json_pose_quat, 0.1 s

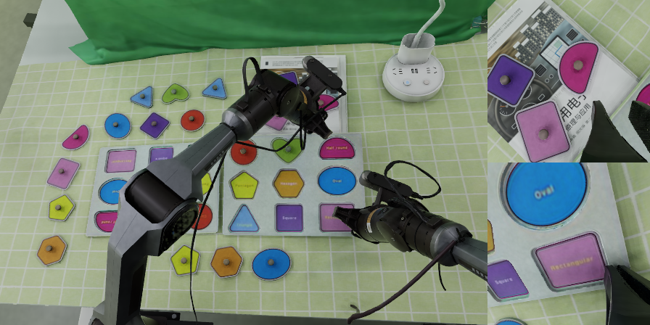R 225 -131 23, 24 16 -96, -30 -93 -23, 5. L 439 -37 99, 32 -32 -89, -75 -66 -4, 31. Camera 1 -5 837, 41 13 -90, 6 -99 -12
{"right": {"position": [0.225, -0.131, 0.023], "rotation": [0.100, -0.976, 0.162, -0.106], "gripper": 0.005}, "left": {"position": [0.439, -0.037, 0.099], "rotation": [0.078, 0.885, -0.404, 0.219], "gripper": 0.031}}

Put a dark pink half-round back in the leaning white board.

{"right": {"position": [0.222, -0.134, 0.015], "rotation": [0.092, -0.977, 0.164, -0.097], "gripper": 0.004}, "left": {"position": [0.496, -0.055, 0.094], "rotation": [0.123, 0.865, -0.393, 0.287], "gripper": 0.032}}
